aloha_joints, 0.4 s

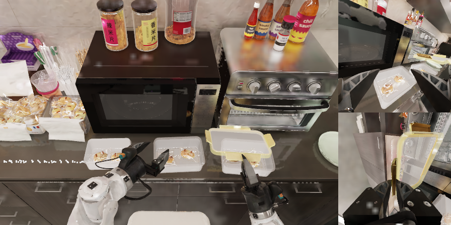R joints -116 -63 95 -109 101 7 50, 391 -233 199, 71 34 61, 65 -1 -76, 5. L joints 96 -77 -83 -137 -34 53 -2, 440 44 174, 80 -56 -22, -50 -83 25, 76. Camera 0 3 854, 66 1 -75, 2 -100 1
[1.675, -1.340, -1.457, -2.386, -0.600, 0.922, -0.036, 1.00, -2.027, -1.092, 1.655, -1.897, 1.767, 0.128, 0.871, 0.07]

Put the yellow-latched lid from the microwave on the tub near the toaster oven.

[1.579, -1.307, -1.424, -2.332, -0.755, 0.994, 0.046, 1.00, -2.008, -1.067, 1.677, -1.743, 1.781, 0.174, 0.986, 0.00]
